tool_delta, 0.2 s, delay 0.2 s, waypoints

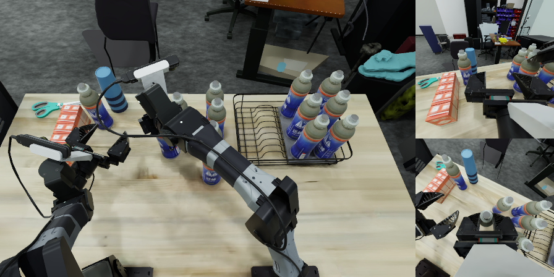R -142 609 433, -33 69 64, 87 -3 49, 38. L -294 635 397, 29 7 95, 96 -1 -29, 92. Camera 848, 1 86 50, 100 -1 0

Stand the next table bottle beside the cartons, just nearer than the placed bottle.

R531457478511510495462 L494555478474496502501
